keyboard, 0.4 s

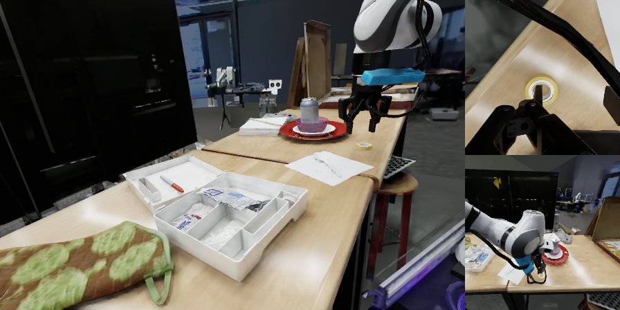R 356 219 695, -4 100 3, -100 -4 -8, 66. Camera 286, -4 35 94, 99 10 0

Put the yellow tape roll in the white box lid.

> d11 r1 w8
